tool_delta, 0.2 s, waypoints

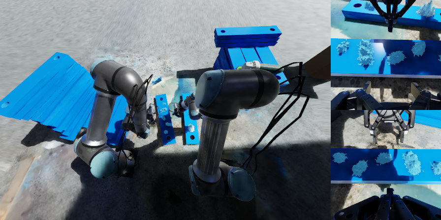R 37 891 358, -49 87 -8, -17 0 99, 0. L -135 904 328, 49 87 9, 18 0 -98, 88. Camera 940, -5 91 41, 100 5 0

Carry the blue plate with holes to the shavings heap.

R498499517500500500501 L496499516499500501500
